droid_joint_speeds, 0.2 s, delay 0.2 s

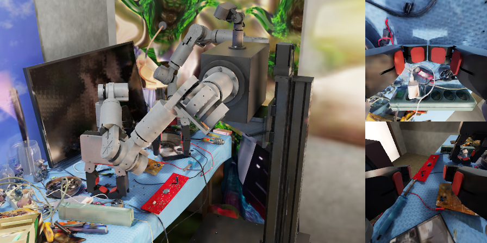R joints 1 81 111 65 -143 -64 37, 267 18 106, -33 82 -47, 93 37 0, 106. L joints -129 -76 141 -105 -43 115 18, 413 313 -16, 0 0 -100, -99 -12 0, 0. Camera -420 1593 866, 35 -87 -34, -93 -37 0

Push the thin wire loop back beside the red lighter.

[0.00, 0.00, 0.00, 0.00, 0.00, 0.00, 0.00, 0.00, 0.00, 0.00, -0.01, 0.00, -0.01, 0.00, 0.00, 1.00]
